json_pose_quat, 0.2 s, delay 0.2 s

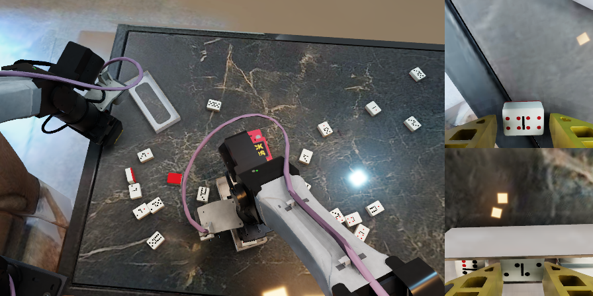R 236 -88 23, -5 9 -100, 84 54 1, 29. L 344 257 19, 19 -5 -98, -26 -96 0, 40. Camera 96 -82 729, 36 10 -93, 28 -96 0
{"right": {"position": [0.236, -0.088, 0.023], "rotation": [0.042, -0.477, -0.877, -0.027], "gripper": 0.029}, "left": {"position": [0.344, 0.257, 0.019], "rotation": [0.012, 0.986, -0.132, 0.099], "gripper": 0.040}}

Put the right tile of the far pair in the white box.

{"right": {"position": [0.260, -0.071, 0.019], "rotation": [0.043, -0.481, -0.875, -0.019], "gripper": 0.025}, "left": {"position": [0.340, 0.258, 0.017], "rotation": [0.010, 0.987, -0.133, 0.094], "gripper": 0.041}}
